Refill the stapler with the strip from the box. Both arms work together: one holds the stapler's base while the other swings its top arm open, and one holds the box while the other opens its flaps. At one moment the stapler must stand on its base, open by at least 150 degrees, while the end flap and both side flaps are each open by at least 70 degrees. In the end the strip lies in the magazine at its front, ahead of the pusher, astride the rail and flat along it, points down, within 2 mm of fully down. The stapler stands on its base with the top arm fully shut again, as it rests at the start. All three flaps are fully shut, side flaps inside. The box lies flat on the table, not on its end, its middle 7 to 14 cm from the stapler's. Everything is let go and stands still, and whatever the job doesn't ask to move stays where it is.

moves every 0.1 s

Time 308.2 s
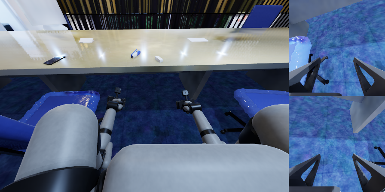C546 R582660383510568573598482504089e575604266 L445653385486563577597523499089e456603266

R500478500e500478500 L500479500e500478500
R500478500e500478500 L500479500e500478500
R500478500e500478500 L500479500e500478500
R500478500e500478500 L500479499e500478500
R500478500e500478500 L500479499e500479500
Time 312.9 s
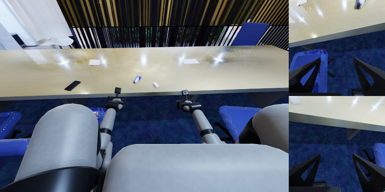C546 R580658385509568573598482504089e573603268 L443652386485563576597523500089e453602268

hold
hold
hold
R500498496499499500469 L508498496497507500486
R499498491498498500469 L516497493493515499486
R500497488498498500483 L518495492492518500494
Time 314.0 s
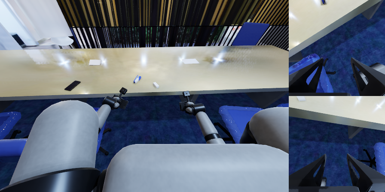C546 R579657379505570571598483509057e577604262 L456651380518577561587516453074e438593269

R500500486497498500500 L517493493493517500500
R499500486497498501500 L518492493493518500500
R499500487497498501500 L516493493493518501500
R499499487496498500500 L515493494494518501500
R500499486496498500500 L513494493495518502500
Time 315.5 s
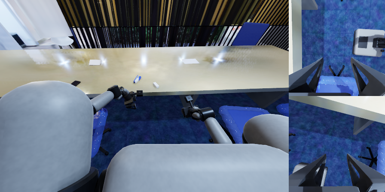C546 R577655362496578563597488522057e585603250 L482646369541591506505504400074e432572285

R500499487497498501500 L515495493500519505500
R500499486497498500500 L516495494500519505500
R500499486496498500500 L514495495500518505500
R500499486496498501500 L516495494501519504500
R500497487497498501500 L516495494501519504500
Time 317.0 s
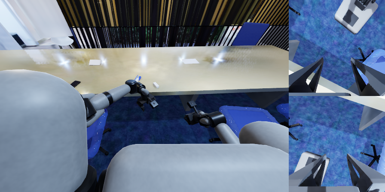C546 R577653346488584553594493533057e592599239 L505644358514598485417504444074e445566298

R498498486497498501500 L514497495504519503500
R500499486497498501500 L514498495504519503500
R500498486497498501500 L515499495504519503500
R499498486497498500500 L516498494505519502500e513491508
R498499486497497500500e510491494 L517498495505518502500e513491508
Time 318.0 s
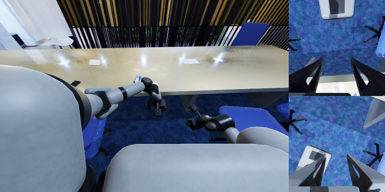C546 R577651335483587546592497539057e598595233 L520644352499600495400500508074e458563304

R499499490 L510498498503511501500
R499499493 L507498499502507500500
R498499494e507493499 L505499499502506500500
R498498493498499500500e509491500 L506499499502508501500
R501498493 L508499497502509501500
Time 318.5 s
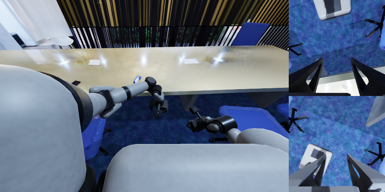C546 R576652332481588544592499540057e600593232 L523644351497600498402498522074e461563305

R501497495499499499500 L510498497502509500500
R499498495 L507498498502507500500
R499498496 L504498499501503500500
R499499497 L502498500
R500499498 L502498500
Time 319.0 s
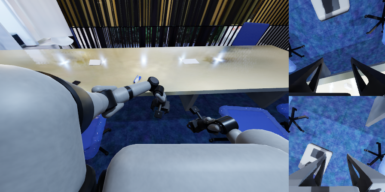C546 R576651331481588544591499541057e600592231 L525644350497600500404497528074e463563305

R500499498 L502499500
R500499498 L501499500
R500499498
R500498499
hold
hold
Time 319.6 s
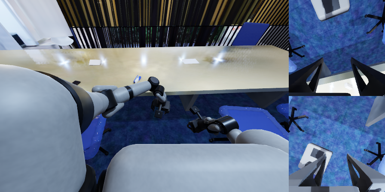C546 R576651331482588543591499541057e601592232 L525643350497600500404497529074e463563306

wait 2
B505502500
B509504500
B514505500
B517507501
B518507500
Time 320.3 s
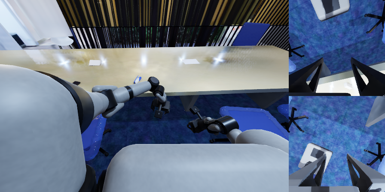C546 R578652328482588543591499540057e602593229 L527645348497600500404497529074e465564303

B518507500
B518507500
B518508500
B518508500
B518508500
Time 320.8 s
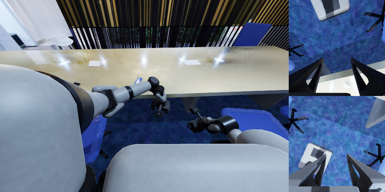C546 R576653332481588543591499542057e602594233 L525645351497600500404497528074e463564306

B518507500
B517507500
B517507500
B517507500
B518507500
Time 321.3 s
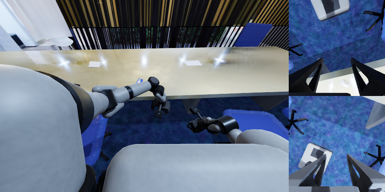C546 R575657329482588543592499540057e598598230 L523649350497600500404497530074e461568305

B518507500
B518508500
B518508500
B518508500
B518507500
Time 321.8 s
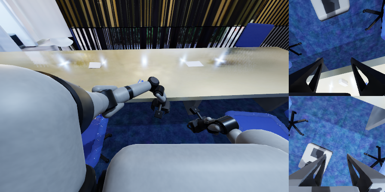C546 R578653328482588543591499541057e602594229 L527645348497600500404497529074e464564304

B518507500
B518507500
B517507500
B517508500
B517508500
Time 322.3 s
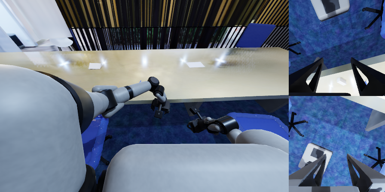C547 R581653329482588543592499540057e604594230 L530646350497600500405497530074e467565306

B518508500
B518507500
B518507500
B518507500
B518507500
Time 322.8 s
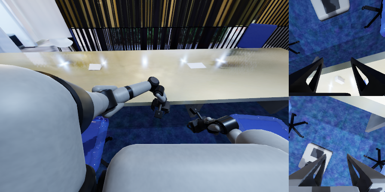C546 R575650328482588543592499540057e598591229 L524642348497600500405497530074e461561304

B518508500
B518508500
B518508500
B518507500
B518507500
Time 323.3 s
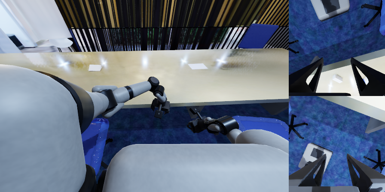C546 R575657327482588543591499541057e599598228 L523650347497600500404497529074e461569303

B518507500
B518507500
B518508500
B518508500
B517508500
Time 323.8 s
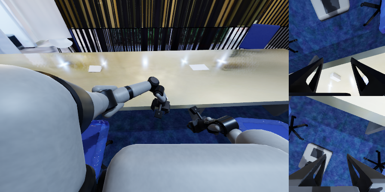C546 R580648328482588543592499540057e604589228 L529641348497600500405497530074e466560303

B517507500
B517507500
B518507500
B518507500
B518507500
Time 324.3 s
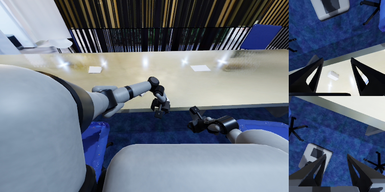C546 R576650327481588543591499541057e601591228 L525643346497600500404497529074e463562301

B518507500
B518508500
B518508500
B518508500
B518507500
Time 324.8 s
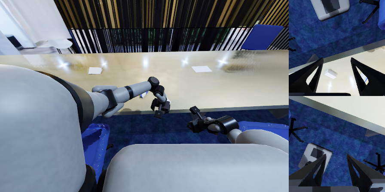C546 R578653329482588543591499541057e602594230 L527645349497600500404497529074e465564304

B518507501
B518507501
B517507500
B517508500
B517508500
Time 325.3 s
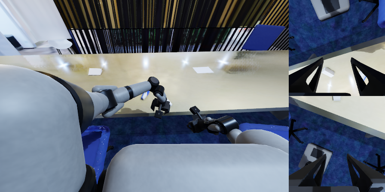C546 R576651329482588543591499541057e600592230 L525644349497600500404497529074e463563304

B518508500
B518507500
B518507500
B518507500
B518507500
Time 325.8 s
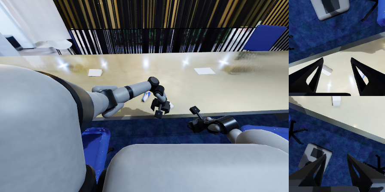C546 R576653328482588543591499540057e600594229 L525645348497600500404497529074e462564304

B518507500
B518507500
B518508500
B518508500
B518508500
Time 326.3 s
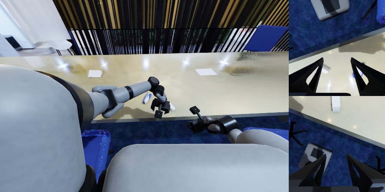C546 R575653324483588544592499539057e597594224 L524646345497600500405497531074e461565301

B518507500
B517507500
B517507500
B517507500
B518507500
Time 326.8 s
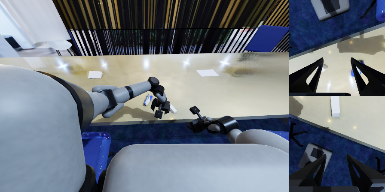C546 R578653331482588543591499541057e602594232 L526645351497600500404497529074e464564306

B518508500
B518508500
B518508500
B518507500
B518507500
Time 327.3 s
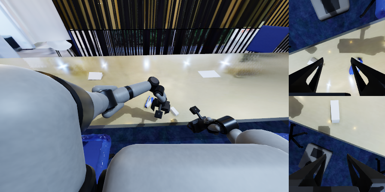C546 R579649330482588543591499541057e603590231 L528641350497600500404497529074e465560305

B518507500
B518507500
B518508500
B518508500
B518508500
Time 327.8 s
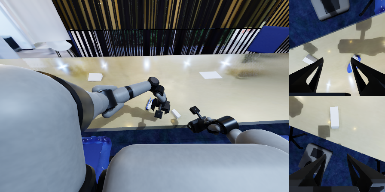C546 R576653327482588543591499540057e600594227 L525645347497600500404497529074e463564302

B518507500
B518507500
B517507500
B517507500
B517507500
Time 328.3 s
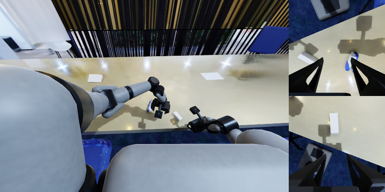C546 R581651331482588543591499541057e605592232 L530644351497600500404497529074e467563307

B518507500
B518508500
B518508500
B518508500
B518507500
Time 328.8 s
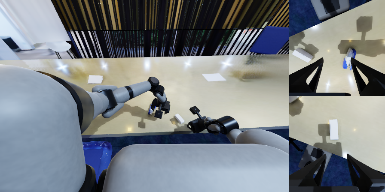C546 R577652331481588543591499541057e602593232 L526645351497600500404497529074e464564306

B518507500
B518507500
B518507500
B518508500
B518508500
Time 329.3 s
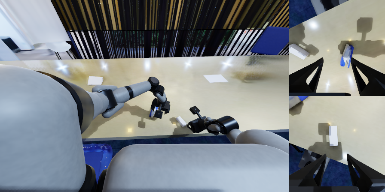C547 R582658330482588543591499541057e607599230 L531650349497600500404497529074e469569305

B518508500
B518507500
B517507500
B517507500
B517507500
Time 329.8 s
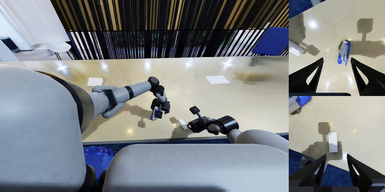C546 R578653330482588543591499540057e602594230 L527646350497600500404497529074e464565305

B518507500
B518507500
B518508500
B518508500
B518508500
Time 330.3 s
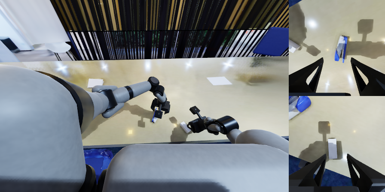C546 R576651330482588543591499541057e600592231 L524643350497600500404497529074e462562305

B518507500
B518507500
B518507500
B518507500
B513506500
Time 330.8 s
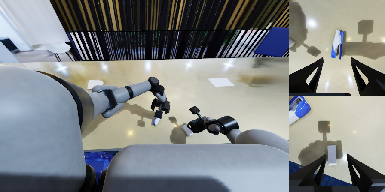C546 R578648333482588543591499541057e602589234 L526640353497600500404497529074e464559308

B508504500
hold
hold
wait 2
R496509492500497500500 L499513496501502500500
R493517486500495500500 L498525493501504500500
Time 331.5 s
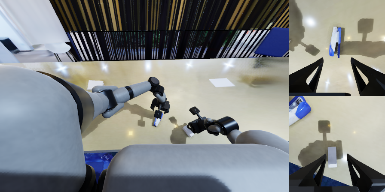C547 R577654326481588543591498542057e602593227 L526647348497600503405496531074e464565303

R493520483499495501500 L499530489499504500500
R494514488499497501500 L499521489498503500500
R499513495 L501515494
R500514499e504496504 L501515497
R502514499e505495505 L501514498
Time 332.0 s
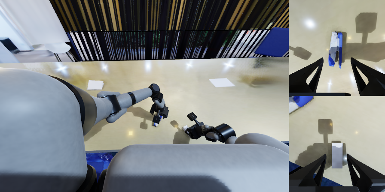C547 R575663321479589541589500546057e603592225 L525658346496600502406496535074e467570301

R502510501 L501512496
R500505503 L501508498
R500504502 L501506499
R501505502 L500507499
R502506502 L500508498
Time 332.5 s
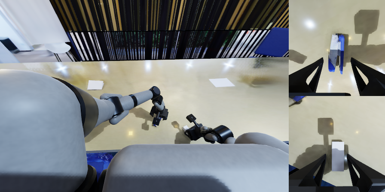C547 R574666321478589541589501546057e603592226 L525662345496600502406496535074e469571301

R501506502e504497505 L500508498
R501504503e504496506 L501505499
R501501502 L501502499
R502499503
hold
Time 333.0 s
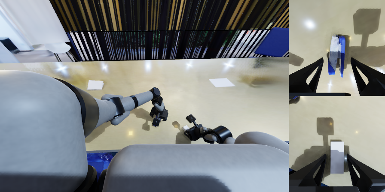C547 R575668321479589541589500546057e604591227 L525664345496600502406496535074e470572300

hold
hold
hold
hold
hold
R500499500500500500495 L500499500500500500495
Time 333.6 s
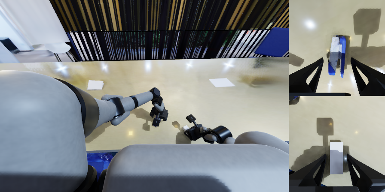C547 R575668322479588542589500546057e604591227 L525664345496600502406496535074e470572300

R500499500500500500495 L500499500500500500495
R500499500500500500490 L500499500500500500490
R500499500500500500490 L500499500500500500490
R500499500500500500490 L500499500500500500490
R500499500500500500490 L500499500500500500490
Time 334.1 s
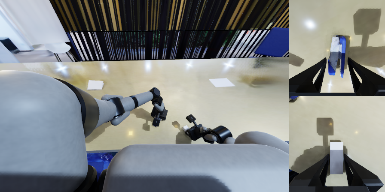C547 R575668322479588542589500546038e604591227 L525664345497600502406496535055e470572300

R500499500500500500490 L500499500500500500490
R500499500500500500490 L500499500500500500490
R500499500500500500490 L500499500500500500490
R500499500500500500495 L500499500500500500490
R500499500500500500495 L499499500500500500490
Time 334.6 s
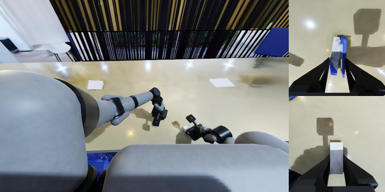C547 R575668322479588542589500546031e604591227 L525664345497600501406496535038e470572300

R500499500500500500495 L500500500500500500490
R500499500500500500505 L500500500500500500490
L499499500500500500490
L500499500500500500495
L500499500500500500495
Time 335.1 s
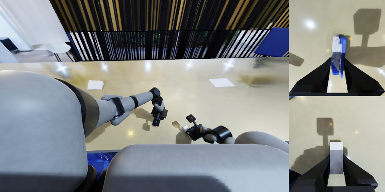C547 R575668322479588542589500546031e604591227 L525664345497600502406496535033e469572300

L500499500500500500495
L500499500500500500505
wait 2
R495490499500496500500 L496488500499493496500
R491481498500492500500 L493476500498486492500
R487484497500489500500 L487479503498483492500
R489493495499489500500 L482487505499482493500
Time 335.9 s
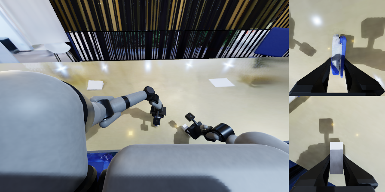C547 R572663321475588540584499555031e608587229 L524657344508600499402508517033e458573297

R489496495499489500500 L485491503500482492500
R487494497500488500500e514482513 L488492500499482491500
R487494498500488500500e515481515 L488494498499482491500
R489493499501488500500 L487493500500482491500
R488494499501488500500 L488493500501483491500
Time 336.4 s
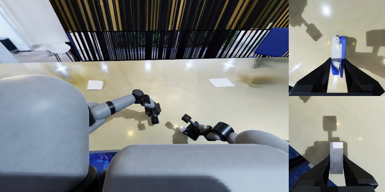C547 R567662319468589534573500569031e613580233 L519654345522598504403522489033e444574291

R487495498500488500500 L489494500501483491500
R487494498500488500500 L489496499502482490500
R488493500501488500500e508485515 L489496500503482490500
R488494499501488500500e507485515 L488498498503483491500
R491496500501489499500 L488499499504483492500
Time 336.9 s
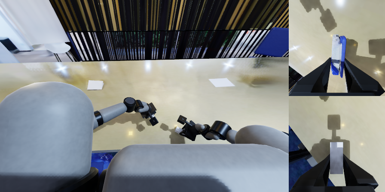C547 R559660317461588526555500583031e617574240 L513652345534592520417540460033e433577279

R491497500501489499500 L489498499504483492500
R489499498500489500500 L489498499504483492500
R489501499500489500500 L488498500505483492500
R489501500500489500500e500496511 L488498500506482492500
R487501500501489501500e499496512 L488500500506483493500
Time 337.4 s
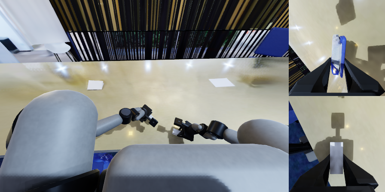C547 R554661314457589516538501593031e617573244 L507652345538584540440555441033e427580268

R489500503501489500500 L489501499506483493500
R490501503501489500500 L488501500507483494500
R486500501501489501500 L489501499508483495500
R485502498500489501500 L489503499509483496500
R486502499500489501500 L490504499509483496500
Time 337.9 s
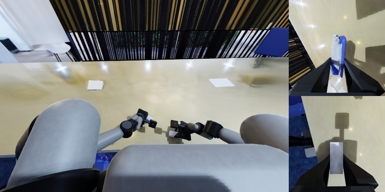C547 R549663314455589509520501598031e616574246 L501654345530575559463566435034e427585260

R487501501501490501500e496501510 L491504498509483495500
R487501500501489501500e496500511 L493502500509483495500
R490502501501490500500 L491503500509483496500
R491503502500493500500 L491504500509483496500
R493504502500496500500 L490506500508485497500
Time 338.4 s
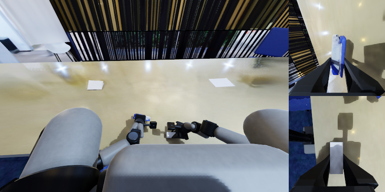C547 R545665313454589501504500600031e614576250 L495658344512561578489579439034e435596250

R493503500500497501500 L494506499506488498500
R495502500 L496505500505491499500
R497501500 L498501502504494499500
R497501500 L498501502503496499500
R497502500500498500500 L497501503503497500500
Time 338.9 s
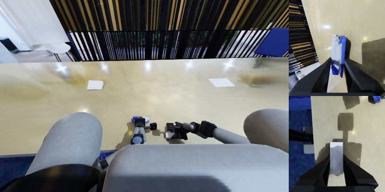C547 R544667313454589501502500600031e613577250 L493662343504557582498582443034e441601246

R496503500 L498503503503497500500
R495502500 L497504502502497500500
R496500500
R497500500
R498500500
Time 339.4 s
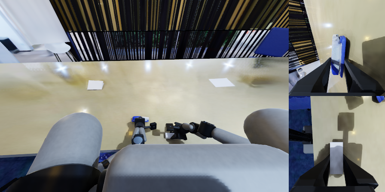C547 R544668313454589500501500600031e612578250 L493663344502555584500584445034e443602245

R498500499
R498500499
R498500499
hold
hold
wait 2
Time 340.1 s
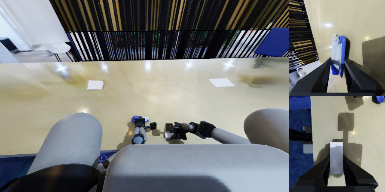C547 R543668313454589500500500600031e612579250 L493663344502555584500584445034e443602245

R500499500500499500519 L500499500500500500514
R500499500500500500519 L500499500500500500514
R500498500500500500512 L500499500500500500510
R501498502
R501498502
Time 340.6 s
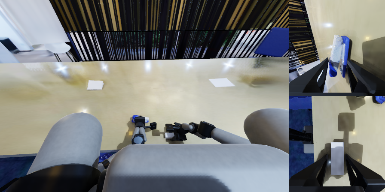C547 R543668312453588499500501600049e612579250 L493662344501554584500584446047e443602245

R500498501
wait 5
R501494500 L500498490
R501488500 L500497479
R500484500 L497496472498502497500
R503484501 L495495471496504494500
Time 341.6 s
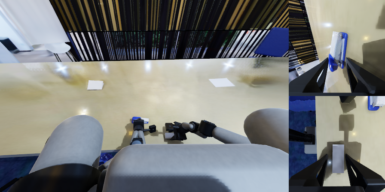C547 R542664312452588499499501600049e613577251 L491661337503556583502583444047e439600241

R503484502 L488496479492506491500
R503484502 L483496487489507489500
R501484503500501500500 L479495492488508488500
R499484505500500501500e505485508 L482495493488508488500
R494487509500500503500e501491510 L482497491488508488500
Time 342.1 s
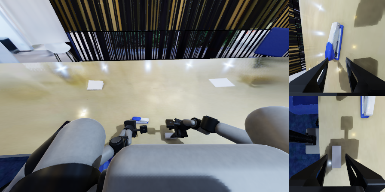C547 R541656314451587499499501600049e615573252 L482659332526567570511569429047e422586240

R489489513501500505500 L484497489488508487500
R485493514501501507500 L482496490488508488500
R480493514500500509500 L483496490487508488500e478462516
R481494514500500508500 L483496493487508488500e484467517
R481494514500500508500 L480496499489508489500
